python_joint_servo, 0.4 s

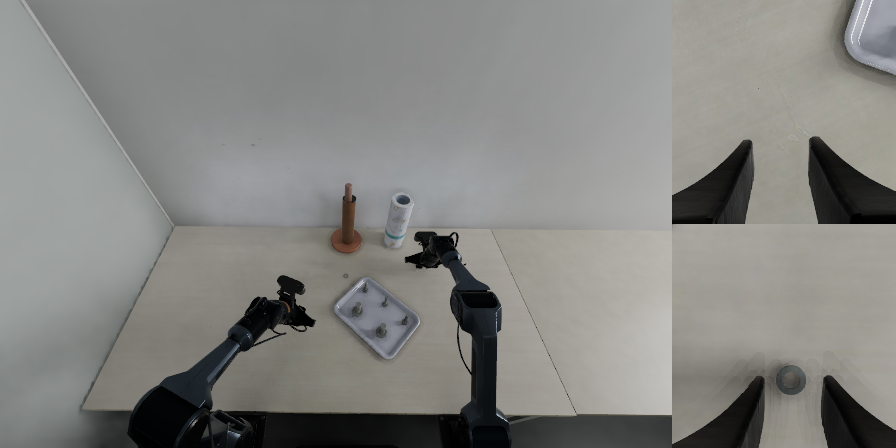R joints 2 139 -111 1 52 0, 538 -294 26, 29 -1 -96, 0 -100 1, 33. L joints -24 82 -48 -1 35 -1, 299 165 135, 41 -18 -89, -40 -92 0, 32. Camera -61 43 952, 66 0 -75, 0 -100 0
right.servo_j([0.042, 2.420, -1.933, 0.024, 0.900, -0.003])
right.gripper.move(0.033)
left.servo_j([-0.415, 1.427, -0.833, -0.016, 0.611, -0.009])
left.gripper.move(0.032)

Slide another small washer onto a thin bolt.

right.servo_j([0.033, 2.421, -1.949, 0.038, 0.892, -0.019])
left.gripper.move(0.033)
